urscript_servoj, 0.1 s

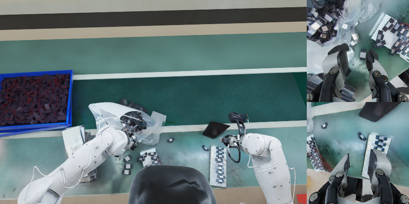R joints -62 -42 82 -104 -26 22 84, 461 -303 176, 40 31 -86, 2 -94 -33, 34. L joints 39 -54 -39 -104 38 6 -78, 455 119 145, 32 -24 -91, -69 -73 -5, 28. Camera 76 20 1224, 48 1 -88, 3 -100 1
servoj([-1.0794, -0.7316, 1.4290, -1.8172, -0.4494, 0.3767, 1.4665]) # right
rq_move(184) # right
servoj([0.6778, -0.9372, -0.6774, -1.8144, 0.6658, 0.0967, -1.3683]) # left
rq_move(195) # left

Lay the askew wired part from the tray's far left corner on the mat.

servoj([-1.0304, -0.7228, 1.4084, -1.7638, -0.4254, 0.3721, 1.5055]) # right
servoj([0.6636, -0.9962, -0.6269, -1.7631, 0.6785, 0.0732, -1.3850]) # left
rq_move(196) # left
